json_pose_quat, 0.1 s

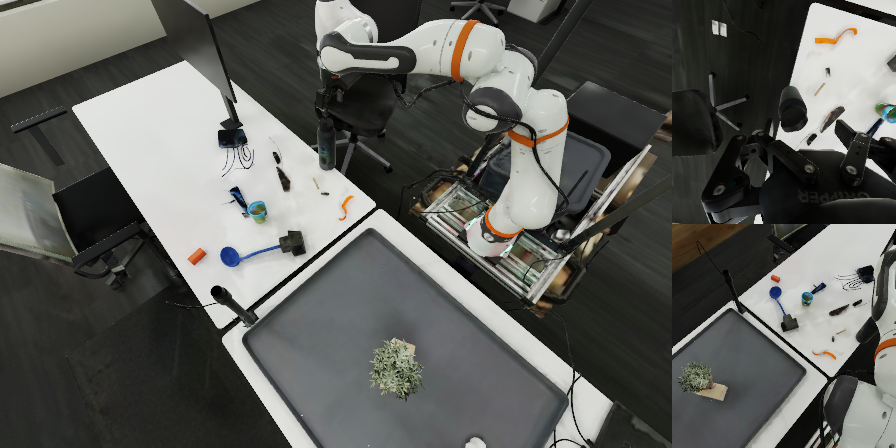R 177 -671 319, -2 -1 -100, 98 21 -2, 88. Camera 771 -6 1002, -35 -38 -86, -74 67 0
{"arm": {"position": [0.177, -0.671, 0.319], "rotation": [0.005, -0.627, -0.779, 0.009], "gripper": 0.088}}

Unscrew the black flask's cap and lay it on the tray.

{"arm": {"position": [0.183, -0.700, 0.307], "rotation": [0.001, -0.613, -0.790, 0.000]}}
